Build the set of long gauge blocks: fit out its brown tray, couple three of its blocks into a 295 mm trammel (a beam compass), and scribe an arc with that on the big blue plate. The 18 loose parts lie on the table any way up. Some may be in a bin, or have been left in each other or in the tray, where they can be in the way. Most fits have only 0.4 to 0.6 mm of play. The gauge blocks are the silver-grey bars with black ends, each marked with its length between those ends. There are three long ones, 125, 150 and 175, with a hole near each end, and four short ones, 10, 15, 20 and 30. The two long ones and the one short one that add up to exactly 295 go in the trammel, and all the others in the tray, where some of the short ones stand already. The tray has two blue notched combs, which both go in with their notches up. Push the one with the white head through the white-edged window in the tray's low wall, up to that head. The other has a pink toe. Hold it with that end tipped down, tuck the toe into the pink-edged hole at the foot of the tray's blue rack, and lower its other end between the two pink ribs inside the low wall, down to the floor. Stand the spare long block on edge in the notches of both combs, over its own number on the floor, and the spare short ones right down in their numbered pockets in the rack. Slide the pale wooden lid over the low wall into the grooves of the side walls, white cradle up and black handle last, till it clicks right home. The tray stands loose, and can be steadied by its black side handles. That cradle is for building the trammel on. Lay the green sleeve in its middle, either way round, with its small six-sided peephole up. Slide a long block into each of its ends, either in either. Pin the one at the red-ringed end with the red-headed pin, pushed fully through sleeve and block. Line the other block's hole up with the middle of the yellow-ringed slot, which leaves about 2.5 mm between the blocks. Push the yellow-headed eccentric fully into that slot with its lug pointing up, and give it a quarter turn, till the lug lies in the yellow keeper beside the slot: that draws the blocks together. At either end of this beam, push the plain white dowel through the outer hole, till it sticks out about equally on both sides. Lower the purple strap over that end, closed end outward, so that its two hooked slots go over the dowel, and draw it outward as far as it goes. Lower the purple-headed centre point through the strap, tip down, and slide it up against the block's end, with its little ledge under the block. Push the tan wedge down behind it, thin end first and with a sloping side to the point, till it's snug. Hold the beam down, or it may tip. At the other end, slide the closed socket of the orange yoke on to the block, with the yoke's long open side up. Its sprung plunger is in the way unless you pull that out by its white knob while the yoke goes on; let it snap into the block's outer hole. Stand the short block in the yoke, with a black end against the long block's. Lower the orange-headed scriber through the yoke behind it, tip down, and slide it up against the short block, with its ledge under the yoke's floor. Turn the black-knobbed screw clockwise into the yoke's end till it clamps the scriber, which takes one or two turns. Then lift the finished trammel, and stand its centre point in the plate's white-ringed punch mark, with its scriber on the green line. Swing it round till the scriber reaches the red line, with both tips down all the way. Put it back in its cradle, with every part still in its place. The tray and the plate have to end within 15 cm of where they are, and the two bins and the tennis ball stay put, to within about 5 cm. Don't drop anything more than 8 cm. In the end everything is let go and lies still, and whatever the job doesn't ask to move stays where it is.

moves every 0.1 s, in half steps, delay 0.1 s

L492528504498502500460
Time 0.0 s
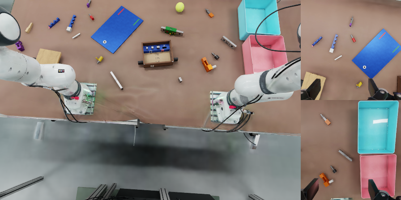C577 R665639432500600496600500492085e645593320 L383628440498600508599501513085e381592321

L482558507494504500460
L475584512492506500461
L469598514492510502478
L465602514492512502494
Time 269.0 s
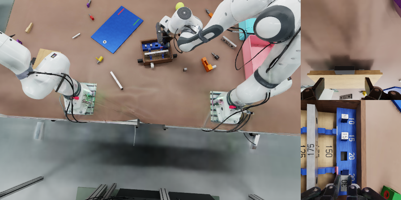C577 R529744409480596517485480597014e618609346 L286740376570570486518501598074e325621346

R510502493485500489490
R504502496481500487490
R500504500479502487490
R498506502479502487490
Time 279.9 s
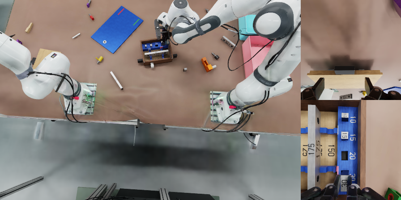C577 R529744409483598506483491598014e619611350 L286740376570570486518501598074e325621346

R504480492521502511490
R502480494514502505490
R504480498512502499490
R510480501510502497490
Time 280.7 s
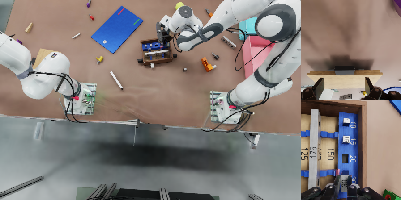C577 R528743408477596515484481597014e619609347 L286740376570570486518501598074e325621346

R508488500
R504494500
hold
R498506500
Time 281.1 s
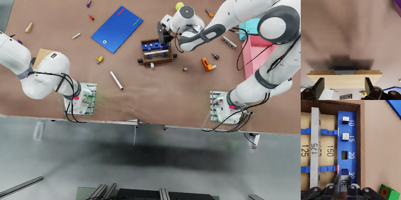C577 R530740408478596517485479597014e620607344 L286740376570570486518501598074e325621346

R496508502
R496506502
R496506502
R496506502
R496506502
R496506502
R494506502
R494504502
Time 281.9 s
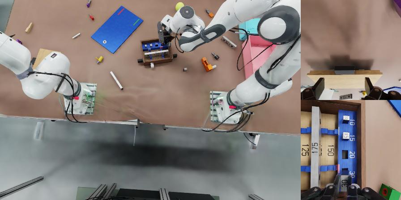C577 R530741408478596517485479597014e620607344 L286740376570570486518501598074e325621346

R494500504
R494498504
R494498504
R496498504
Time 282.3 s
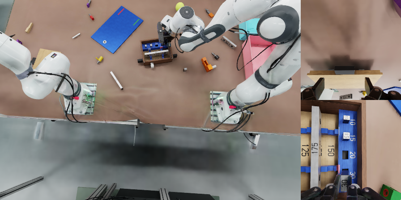C577 R530741408478596517485480597014e620607345 L286740376570570486518501598074e325621346

hold
hold
hold
hold
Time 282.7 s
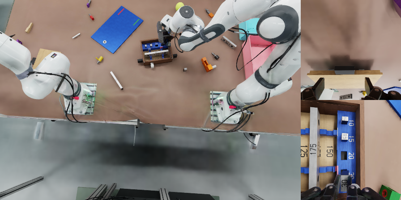C577 R529741409477596517485479597014e619607345 L286740376570570486518501598074e325621346

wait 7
R502506498
R504510496
R504514496
R504514498
R504512498
R506508498
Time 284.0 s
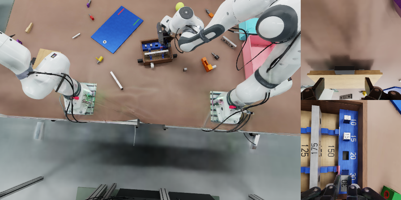C577 R529743408478596516483480597014e619608346 L286740376570570486518501598074e325621346

R506504500500502500490
R508502500500502498490
R506504502494502494490
R506504504487502491490
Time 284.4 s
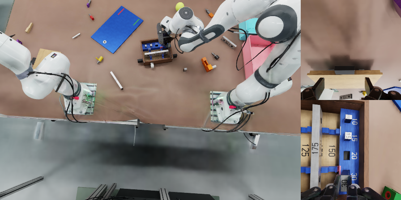C577 R530743408478596516483480597014e619608346 L286740376570570486518501598074e325621346

R502504504483502489490
R496506504479502489490
R490506505477502489490
R488508503477502491490
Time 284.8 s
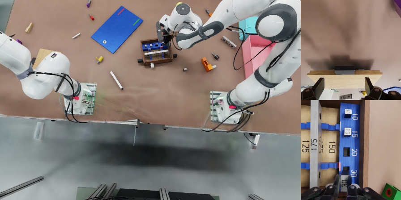C577 R531744409485598511482486597014e619609348 L286740376570570486518501598074e325621346

R486508501477502491490
R486508499477502491490
R488508497482502495490
R490508495486502499490
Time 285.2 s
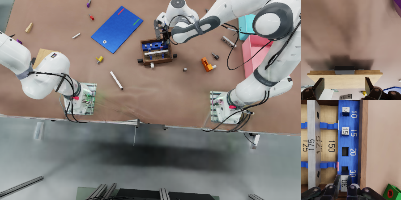C577 R531744410491600503482495598014e619612351 L286740376570570486518501598074e325621346

R492508492490502503490
R493508488490502503490
R495508488492502502490
R495508488492502502490
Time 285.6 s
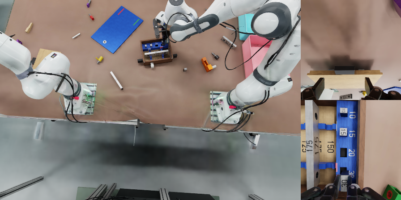C577 R530744411492600502483497598014e618613352 L286740376570570486518501598074e325621346

R495508488492500500490
R495508488494500500490
R495508488
R497508488
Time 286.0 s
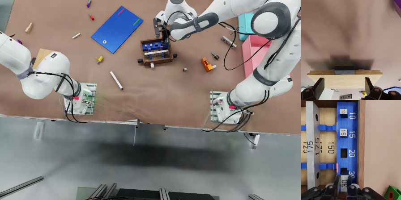C577 R530744410491600499483499599014e618613352 L286740376570570486518501598074e325621346

R497508488
R497508488
R497508490
R497508490
R499508490
R497504490504500506490
R497498490509500512490
R497494488515500517490
R503488488521500519490
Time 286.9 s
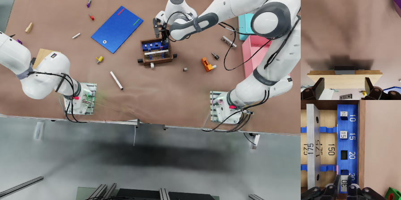C577 R529744410489599500483498599014e618613352 L286740376570570486518501598074e325621346

R507486486527500522490
R509482485533498524490
R507480486529500518490
R505480488521500511490
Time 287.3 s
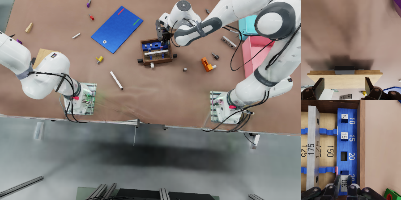C577 R529744410479597509483488598014e620611350 L286740376570570486518501598074e325621346

R505480490514502505490
R508482496512502501490
R512482497512502499490
R514482499510502499490
